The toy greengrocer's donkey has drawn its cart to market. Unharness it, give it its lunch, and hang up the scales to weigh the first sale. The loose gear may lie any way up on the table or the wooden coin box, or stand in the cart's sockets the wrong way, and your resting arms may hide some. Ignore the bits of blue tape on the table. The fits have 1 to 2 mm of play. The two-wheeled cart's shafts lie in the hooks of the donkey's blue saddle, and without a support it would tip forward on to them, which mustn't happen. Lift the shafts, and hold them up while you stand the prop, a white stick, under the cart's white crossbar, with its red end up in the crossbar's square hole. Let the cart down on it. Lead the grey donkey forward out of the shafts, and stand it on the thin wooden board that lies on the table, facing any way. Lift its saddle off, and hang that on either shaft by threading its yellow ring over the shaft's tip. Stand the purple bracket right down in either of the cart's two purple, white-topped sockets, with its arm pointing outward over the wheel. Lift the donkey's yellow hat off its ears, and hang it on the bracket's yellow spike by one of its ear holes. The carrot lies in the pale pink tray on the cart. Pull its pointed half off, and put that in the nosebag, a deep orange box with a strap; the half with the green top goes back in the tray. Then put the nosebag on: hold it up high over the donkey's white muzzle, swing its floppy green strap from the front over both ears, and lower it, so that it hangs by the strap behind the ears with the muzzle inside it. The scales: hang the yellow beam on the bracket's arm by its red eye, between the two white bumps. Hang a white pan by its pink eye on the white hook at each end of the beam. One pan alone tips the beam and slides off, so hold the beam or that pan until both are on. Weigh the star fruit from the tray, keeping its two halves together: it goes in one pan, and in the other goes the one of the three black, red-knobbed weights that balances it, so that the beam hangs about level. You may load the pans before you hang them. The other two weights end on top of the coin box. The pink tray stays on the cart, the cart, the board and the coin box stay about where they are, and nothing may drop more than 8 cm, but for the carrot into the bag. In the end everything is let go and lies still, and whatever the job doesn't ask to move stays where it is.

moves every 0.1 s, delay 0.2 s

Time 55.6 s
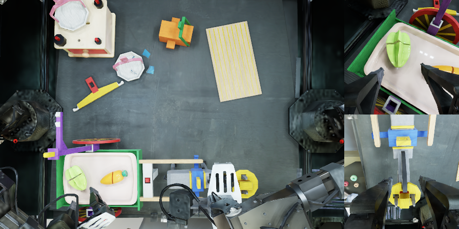C588 R530663211500600500498500600039 L438683201463567564583492556056

L496500500
L497500500
L497500500
L498500500
hold
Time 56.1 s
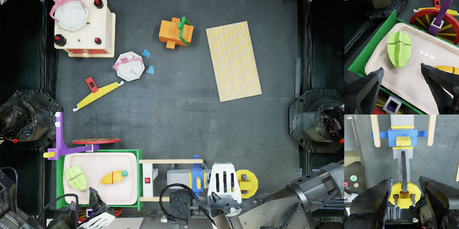C588 R530663211500600500498500600039 L437683201462567564583493556056

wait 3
R500508500 L498502502
R500517499 L497504504
R500528498 L496506505
R500534499 L496505506
R500531499 L495506508
